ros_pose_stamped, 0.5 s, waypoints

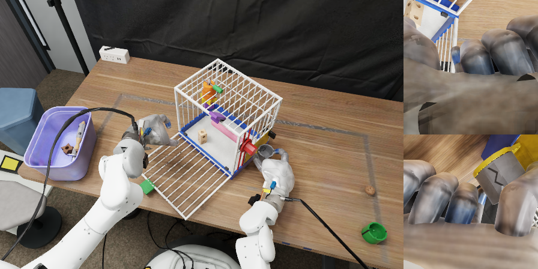R 577 -154 67, 74 51 -44, -47 86 20, 64, tips -53 -133 220, -59 -217 221, -19 -163 137, 1 -168 131, 22 -172 125. L 538 169 152, 27 -37 -89, 80 60 -1, 58, tips -48 130 216, -50 208 218, -11 152 137, 10 155 132, 31 158 127. Camera 35 -43 880, 58 12 -80, 21 -98 0
right_pose: {position: {x: 0.5772, y: -0.1540, z: 0.0669}, orientation: {x: -0.158, y: 0.833, z: 0.213, w: 0.486}}
right_gripper: {position: 0.0637}
right_thumb: {thumb_x: -0.0530, thumb_y: -0.1335, thumb_z: 0.2197}
right_index: {index_x: -0.0591, index_y: -0.2174, index_z: 0.2206}
right_middle: {middle_x: -0.0186, middle_y: -0.1633, middle_z: 0.1366}
right_ring: {ring_x: 0.0013, ring_y: -0.1677, ring_z: 0.1313}
right_little: {little_x: 0.0219, little_y: -0.1718, little_z: 0.1254}
left_pose: {position: {x: 0.5381, y: 0.1689, z: 0.1519}, orientation: {x: 0.433, y: 0.869, z: -0.110, w: 0.212}}
left_gripper: {position: 0.0576}
left_thumb: {thumb_x: -0.0477, thumb_y: 0.1300, thumb_z: 0.2161}
left_index: {index_x: -0.0496, index_y: 0.2077, index_z: 0.2184}
left_middle: {middle_x: -0.0108, middle_y: 0.1524, middle_z: 0.1368}
left_ring: {ring_x: 0.0097, ring_y: 0.1550, ring_z: 0.1318}
left_little: {little_x: 0.0306, little_y: 0.1583, little_z: 0.1268}

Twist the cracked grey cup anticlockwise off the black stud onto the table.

right_pose: {position: {x: 0.5797, y: -0.1517, z: 0.0657}, orientation: {x: -0.159, y: 0.831, z: 0.217, w: 0.487}}
right_gripper: {position: 0.0309}
right_thumb: {thumb_x: -0.0513, thumb_y: -0.1385, thumb_z: 0.2199}
right_index: {index_x: -0.0565, index_y: -0.2128, index_z: 0.2210}
left_pose: {position: {x: 0.5381, y: 0.1689, z: 0.1521}, orientation: {x: 0.434, y: 0.869, z: -0.109, w: 0.212}}
left_gripper: {position: 0.0601}
left_index: {index_x: -0.0494, index_y: 0.2073, index_z: 0.2184}
left_ring: {ring_x: 0.0097, ring_y: 0.1550, ring_z: 0.1317}
